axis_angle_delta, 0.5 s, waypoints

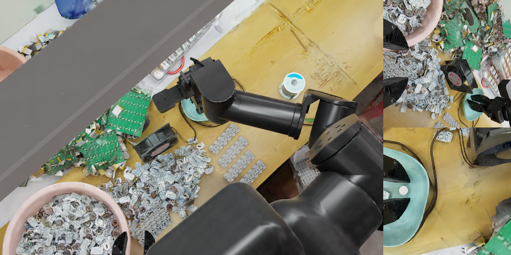R 369 -262 21, 1 0 -100, 97 -26 1, 24. L 191 113 187, 54 -45 -71, -64 -77 0, 42. Camera 119 -2 1168, 18 -17 -97, -68 -73 0

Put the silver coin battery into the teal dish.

right position: -0.1 0.1 6.0; rotation: -0.04 0.08 -1.00 0.2; gripper: 4.3
left position: 0.0 0.0 0.0; gripper: 4.3
